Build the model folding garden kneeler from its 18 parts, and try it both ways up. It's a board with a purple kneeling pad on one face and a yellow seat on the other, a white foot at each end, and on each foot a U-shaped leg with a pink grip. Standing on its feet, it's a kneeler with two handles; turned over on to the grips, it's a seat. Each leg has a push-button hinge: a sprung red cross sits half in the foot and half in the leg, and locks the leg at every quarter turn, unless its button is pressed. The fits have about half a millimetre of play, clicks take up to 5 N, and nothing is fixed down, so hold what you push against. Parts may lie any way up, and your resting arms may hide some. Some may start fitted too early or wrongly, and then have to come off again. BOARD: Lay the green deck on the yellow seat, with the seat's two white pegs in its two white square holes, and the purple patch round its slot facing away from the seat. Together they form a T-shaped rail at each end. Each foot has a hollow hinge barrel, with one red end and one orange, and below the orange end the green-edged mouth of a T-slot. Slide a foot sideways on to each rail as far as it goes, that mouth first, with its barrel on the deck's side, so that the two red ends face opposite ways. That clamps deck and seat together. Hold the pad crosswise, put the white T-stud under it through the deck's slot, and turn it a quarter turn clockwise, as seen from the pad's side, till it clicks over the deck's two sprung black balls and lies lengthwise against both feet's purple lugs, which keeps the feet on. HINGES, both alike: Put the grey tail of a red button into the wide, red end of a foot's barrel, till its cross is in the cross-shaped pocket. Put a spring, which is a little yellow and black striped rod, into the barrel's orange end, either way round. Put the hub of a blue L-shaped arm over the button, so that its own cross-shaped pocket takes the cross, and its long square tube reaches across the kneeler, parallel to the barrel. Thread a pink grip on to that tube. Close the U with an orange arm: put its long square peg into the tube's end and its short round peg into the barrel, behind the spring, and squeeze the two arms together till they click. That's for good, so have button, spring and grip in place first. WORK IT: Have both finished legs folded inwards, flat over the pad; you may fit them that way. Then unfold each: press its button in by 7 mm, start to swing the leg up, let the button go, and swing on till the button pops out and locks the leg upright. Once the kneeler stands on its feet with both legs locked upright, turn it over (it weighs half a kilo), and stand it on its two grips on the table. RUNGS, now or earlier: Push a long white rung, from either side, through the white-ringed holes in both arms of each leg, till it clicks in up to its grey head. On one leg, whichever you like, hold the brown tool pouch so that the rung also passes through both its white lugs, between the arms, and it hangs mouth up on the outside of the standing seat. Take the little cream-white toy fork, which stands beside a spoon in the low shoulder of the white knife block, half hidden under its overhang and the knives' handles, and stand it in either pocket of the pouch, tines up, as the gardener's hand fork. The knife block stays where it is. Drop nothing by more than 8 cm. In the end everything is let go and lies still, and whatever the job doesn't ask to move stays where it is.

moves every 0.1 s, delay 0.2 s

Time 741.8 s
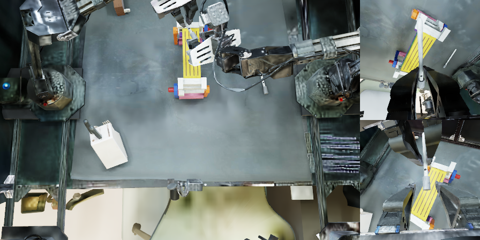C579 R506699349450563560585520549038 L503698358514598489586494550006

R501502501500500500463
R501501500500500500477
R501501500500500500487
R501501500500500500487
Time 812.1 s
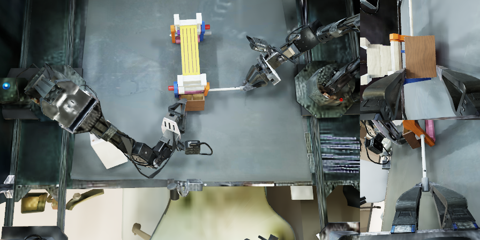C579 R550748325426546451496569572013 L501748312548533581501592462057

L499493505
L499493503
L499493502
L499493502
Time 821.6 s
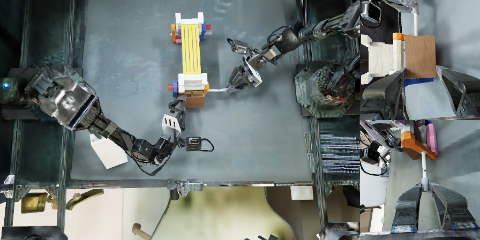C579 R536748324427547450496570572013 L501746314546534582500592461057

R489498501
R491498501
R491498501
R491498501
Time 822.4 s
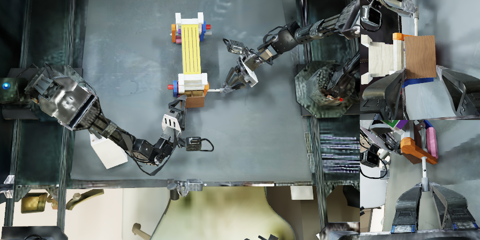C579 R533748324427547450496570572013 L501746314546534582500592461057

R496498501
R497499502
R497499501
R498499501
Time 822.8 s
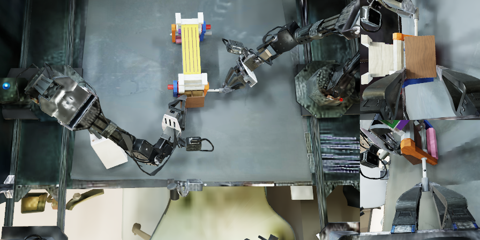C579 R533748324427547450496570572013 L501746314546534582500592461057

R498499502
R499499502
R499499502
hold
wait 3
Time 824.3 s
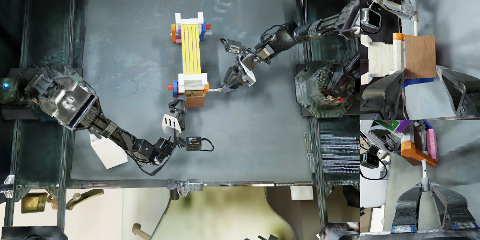C579 R532748324428548449496570572013 L501746314546534582500592461057

R495499501
R494499500
R493499500
R493500499
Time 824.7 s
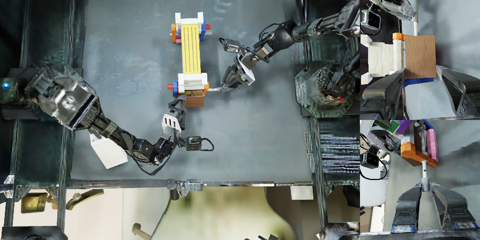C579 R531748324429549449496570572013 L501746314546534582500592461057

R492499499
R492499499
R492499499
R500500500
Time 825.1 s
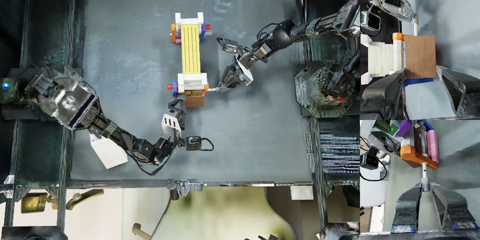C579 R530748324430549449496569572013 L501746314546534582500592461057

R500500500
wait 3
R500501499500500501490
R499501500
R499501499
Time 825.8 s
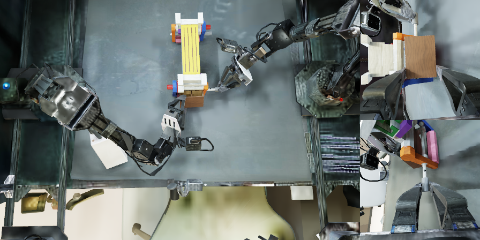C579 R529748324429549449495569572013 L501746314546534582500592461057

R500501498499501499490
R500500498500501498490
R499500499500500498490
R499500499501498498490
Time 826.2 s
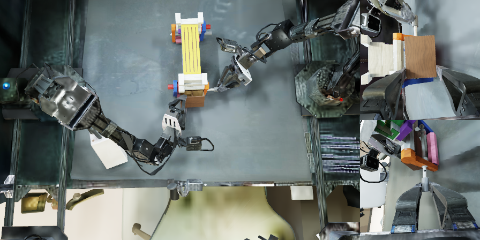C579 R529748324429548449496570572013 L501746314546534582500592461057

R499500499501497499490
R499501500501497500490
R499502499501498501490
R498502499501499502490
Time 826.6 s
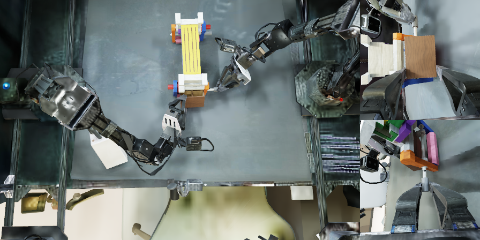C579 R528748324429549449496570571013 L501746314546534582500592461057

R498501499501500501490
R498501498501501499490
R499500499
R499499499501499498490
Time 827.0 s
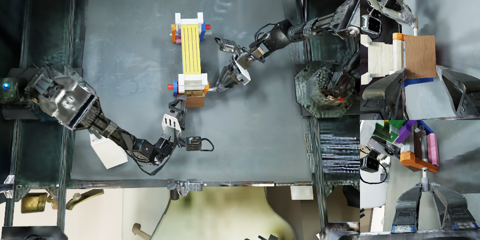C579 R528748324429548449496570571013 L501746314546534582500592461057

hold
R499500499
R498500499501498501490
hold
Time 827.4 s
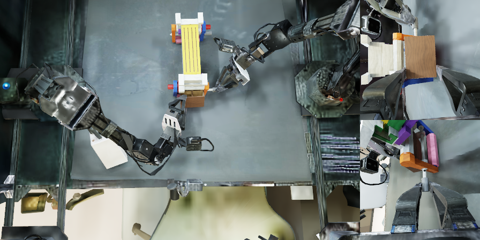C579 R527748324429549449497570571013 L501746314546534582500592461057

hold
hold
hold
hold
hold
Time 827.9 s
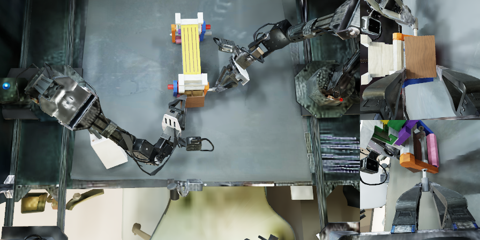C579 R527748324429549449497570571013 L501746314546534582500592461057

hold
L500500501500500500514
L500500500500500500507
L500500500500500500506
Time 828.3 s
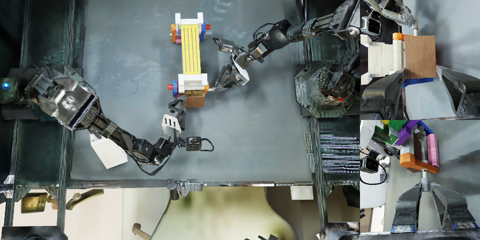C579 R527748324429549448496570571013 L501746314546534582500592461057

hold
hold
hold
L497498496
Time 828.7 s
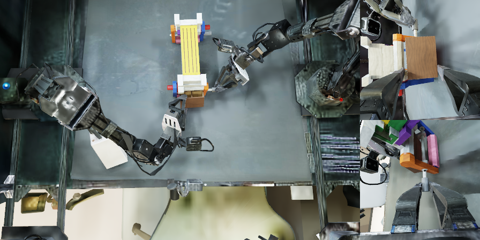C579 R527748324429549448495570572013 L501746314546534582500592461063

L494496491
L488493484500500501500
L484491477499501502500
L481495486497502507500
L480501499494503511500
L478509515493504516460
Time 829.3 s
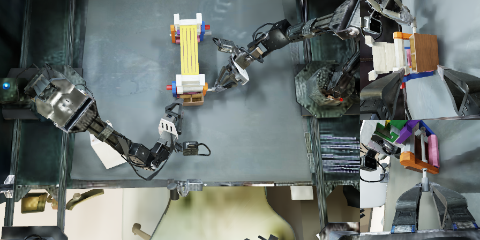C579 R527748324429548448495570572013 L498745309546536581497592461063

L478513524492504518460
L485510519494502512460
L486509518495501511471
L486509517495502512484
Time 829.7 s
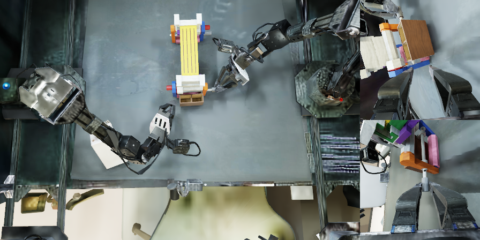C579 R527748324429548448495570572013 L491747313543549575478587455023

L486509516495502511500
L490507513496501508500
L491507511497501507500
L492507510497501507500
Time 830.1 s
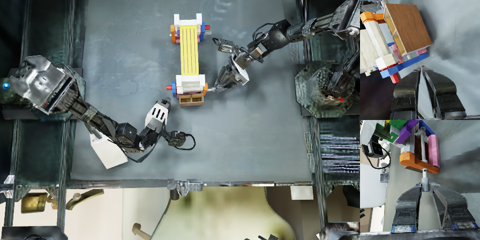C579 R527748324429548448495570572013 L487749318539558571466581452000

L493507510497500507500
L494506510497500506500
L494506509497500506500
L495505507498500504500
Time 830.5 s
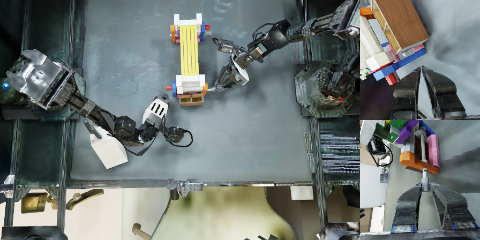C579 R527748324429548448495570572013 L485751320536563568459577451000

L498505506498499503500
L501504505498500503500
L501504504
L501503502
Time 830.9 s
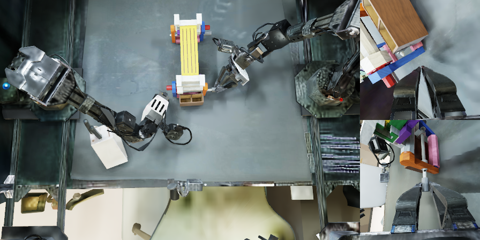C579 R527748324430548448495570572013 L484752322534566567455574450000

hold
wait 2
L501502500
L502502500
L505502500501499499500
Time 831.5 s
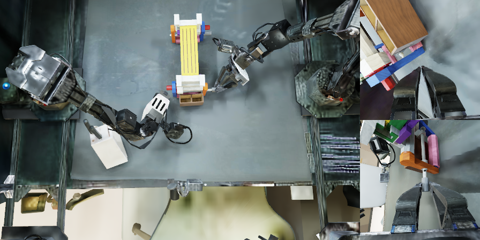C579 R527748324430548448495570572013 L485753323533567566454573449000

L507503500502500498500
L508505500502500498500
L509505499502500498500
L507505500
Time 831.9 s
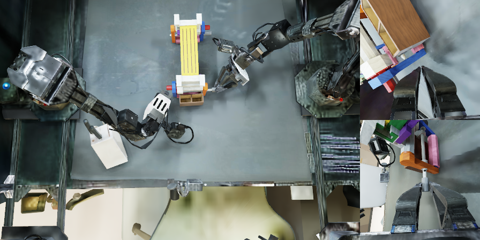C579 R527748324430548448495570572013 L486753323534567566455573449000

L505504500
L503503501
L502503501
L501503501
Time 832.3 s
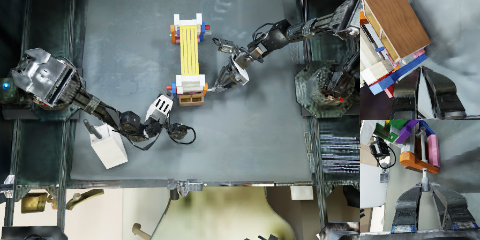C579 R527748324430548448495570572013 L488753323535566567456574450000

L500504501
L501504501
L500502500
hold
hold
